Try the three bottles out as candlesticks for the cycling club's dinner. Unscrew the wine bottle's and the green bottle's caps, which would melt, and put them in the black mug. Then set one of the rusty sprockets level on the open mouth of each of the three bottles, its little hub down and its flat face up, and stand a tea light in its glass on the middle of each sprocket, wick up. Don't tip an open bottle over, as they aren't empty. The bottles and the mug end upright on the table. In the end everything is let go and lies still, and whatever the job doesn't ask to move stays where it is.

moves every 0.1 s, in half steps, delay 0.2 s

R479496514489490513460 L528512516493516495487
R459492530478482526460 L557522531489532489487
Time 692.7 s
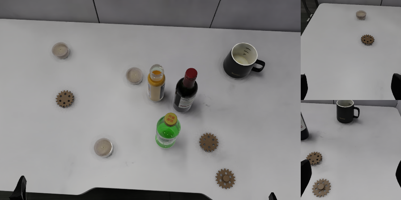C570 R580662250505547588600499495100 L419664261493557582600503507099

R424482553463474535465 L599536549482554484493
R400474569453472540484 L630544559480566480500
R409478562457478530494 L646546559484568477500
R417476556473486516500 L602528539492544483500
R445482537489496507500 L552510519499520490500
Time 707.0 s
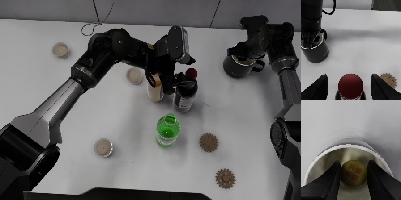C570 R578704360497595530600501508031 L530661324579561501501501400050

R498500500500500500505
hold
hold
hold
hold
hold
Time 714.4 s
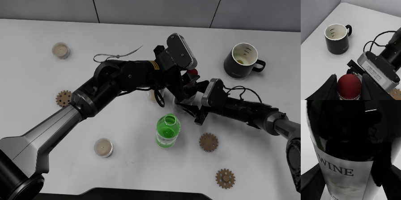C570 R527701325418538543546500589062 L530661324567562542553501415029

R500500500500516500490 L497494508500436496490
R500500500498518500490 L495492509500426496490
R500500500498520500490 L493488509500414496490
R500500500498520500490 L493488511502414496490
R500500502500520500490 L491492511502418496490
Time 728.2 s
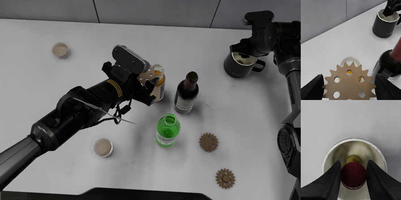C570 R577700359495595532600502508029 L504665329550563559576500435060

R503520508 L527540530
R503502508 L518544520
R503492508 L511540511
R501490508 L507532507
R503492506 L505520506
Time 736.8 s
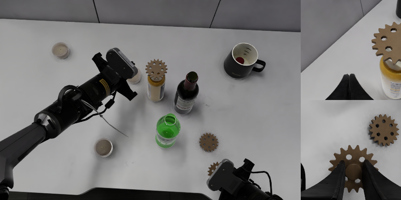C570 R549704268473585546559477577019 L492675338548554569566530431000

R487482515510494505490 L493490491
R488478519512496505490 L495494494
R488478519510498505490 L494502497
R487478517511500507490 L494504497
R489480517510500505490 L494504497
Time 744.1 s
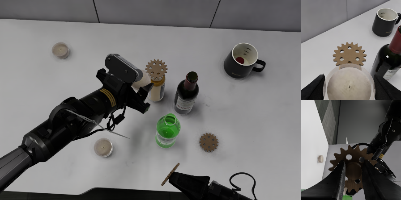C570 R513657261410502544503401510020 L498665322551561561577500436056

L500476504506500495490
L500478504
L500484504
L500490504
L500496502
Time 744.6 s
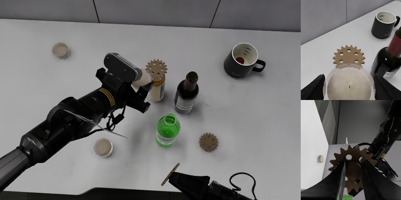C570 R513657261410502544503401510020 L498662322552559562576500436056

hold
hold
L509498515
L518498526
L532504541
L539516549
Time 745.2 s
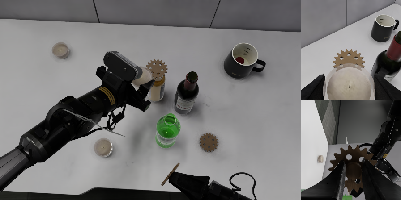C570 R513657261410502544503401510020 L500659325553556563576500436056

L538526547
L536534543494500505490
L525542530494500505490
L516548521494500505490
L507546509494500503490
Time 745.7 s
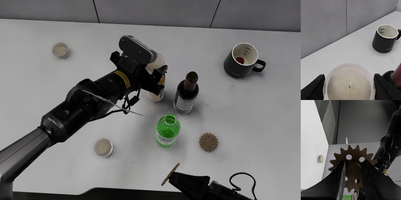C570 R513657261410502544503401510020 L508662333553557563576500435056

L503538506
L500526504
L498524502
L498524500
L496524498
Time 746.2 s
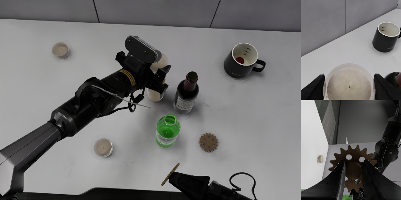C570 R513657261410502544503401510020 L509665334554556563576500435056

L496524498
L496522498
L498520498
L498512500
L498506500
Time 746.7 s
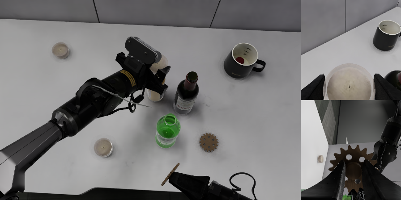C570 R513657261410502544503401510020 L509667334553558562576500435056

hold
hold
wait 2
L500500500500500500523
L500500500500500500523
L500500500500500500519
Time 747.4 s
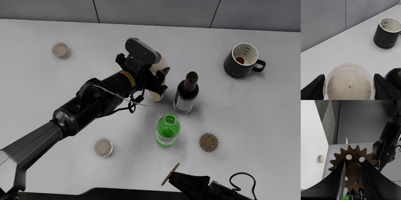C570 R513657261410502544503401510020 L509668334553558562576499435059

hold
hold
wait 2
L486476481494496497500
L475450464487494493500
L458458432464484481500
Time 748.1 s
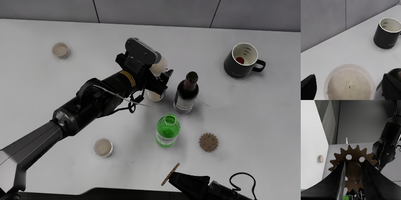C570 R513657261410502544503401510020 L508668334553558562576499435078

L449478406443474471500
L452506390427470464500
L459520383420468463500
L471522382420472463500
L479518383420472461500
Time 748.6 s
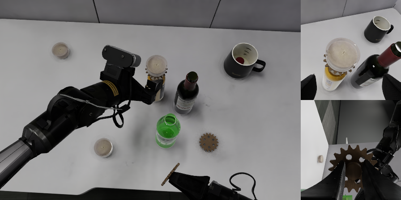C570 R513657261410502544503401510020 L500662317556567549582465455078

L492512384420476461500
L500506386418478461500
L510498389416482461500
L518494392416486463500
L525490393416490463500
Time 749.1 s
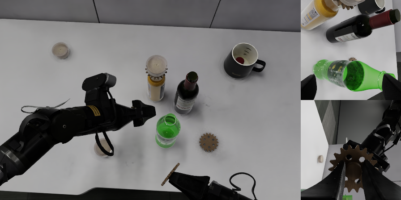C570 R513657261410502544503401510020 L498664293569569520570429505078

L531486393414492464500
L531486401419494465500
L530486407423496467500
L524488428437498473500
L519490444450498480500
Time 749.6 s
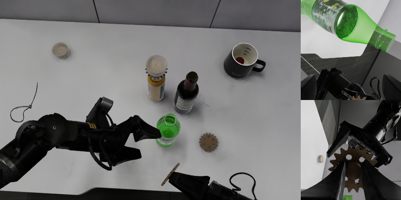C570 R513657261410502544503401510020 L504662275584554493550429549078

L511494463469500489500
L506498477481502494500
L502500482490504497500
L503500484494506499500
L503502484494506499500
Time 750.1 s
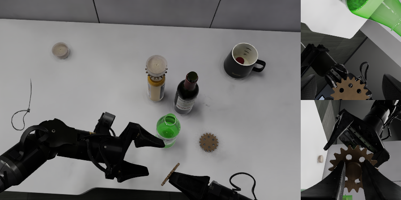C570 R513657261410502544503401510020 L505661272588546488543434561078

L503500484494506499500
L501500488496506500500
L501500492
L501500494
hold
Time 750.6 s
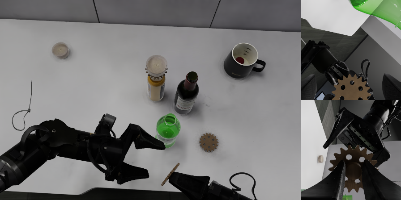C570 R513657261410502544503401510020 L506661270588546485544435562078

hold
hold
hold
hold
hold
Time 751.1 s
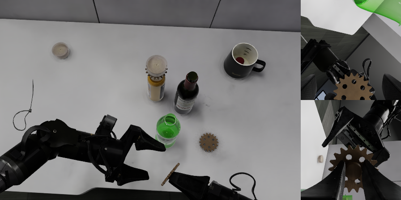C570 R513657261410502544503401510020 L506661270587546485545435562078

hold
L511490491504498500500
L522484480508498501500
L536482473510496501500
L546480472512494501500
L540486480508494501500
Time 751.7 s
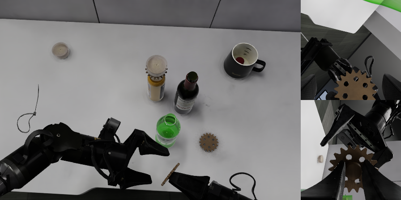C570 R513657261410502544503401510020 L509660266587547484546435560078

L533492489506494499500
L518494498504496500500
L509498505
L503498508
L501500508
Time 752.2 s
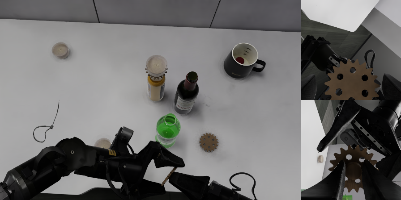C570 R513657261410502544503401510020 L515658261587548486546433558078

L501502508
L501502508
L501500506
L501500506
hold
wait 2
